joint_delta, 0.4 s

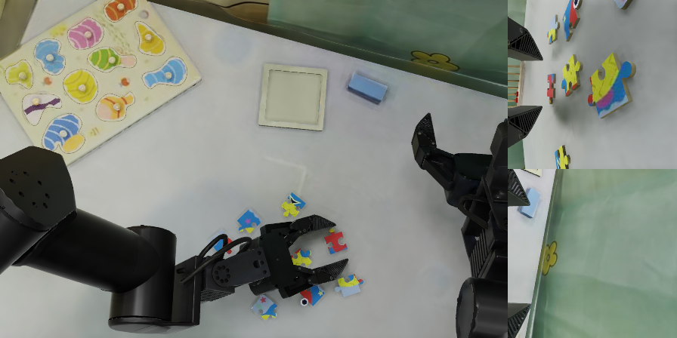R joints 11 -8 3 -100 -4 28 6, 477 -220 157, 80 12 -59, 15 -99 0, 103. L joints -41 15 -128 -62 -120 24 -22, 266 -92 30, 42 -70 -58, 85 52 -1, 53. Camera 168 13 1033, 18 4 -98, 24 -97 0

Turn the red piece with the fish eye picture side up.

L470537516415478461477501
